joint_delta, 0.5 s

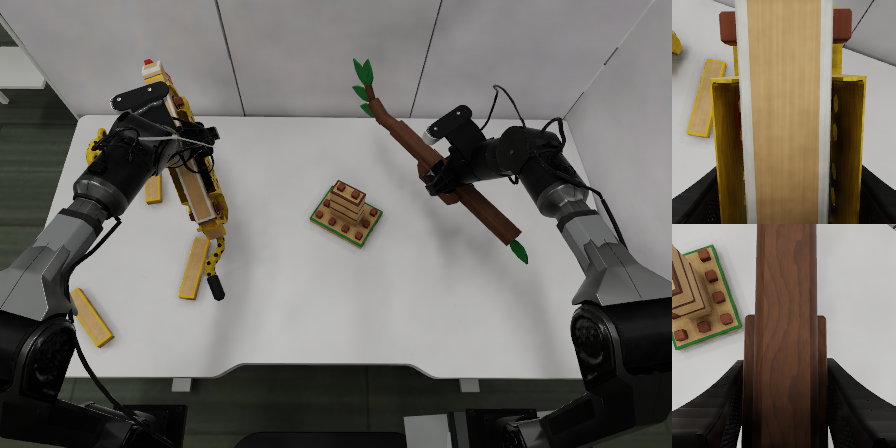R joints 9 103 -81 17 49 -39, 428 -188 196, 39 31 -86, 64 -77 1, 41. L joints -14 96 -81 20 48 -46, 438 257 231, 55 12 -83, 36 -93 11, 63. Camera 4 -2 856, 43 -1 -90, 2 -100 2

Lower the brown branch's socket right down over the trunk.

R570545419501536487459 L500500500500500500460
